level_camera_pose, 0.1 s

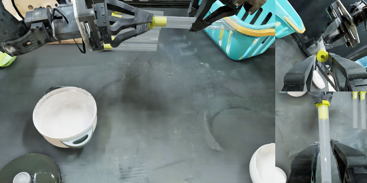R 100 238 343, -50 87 0, -2 -1 100, 18. L 20 239 341, 98 -9 17, 1 -86 -51, 22. Camera 426, 2 78 62, 100 -2 0
R525560336450587500498499600018 L505560335598491517501414449022

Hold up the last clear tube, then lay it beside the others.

R525560336450587500498500600000 L506561335598488517499414450000
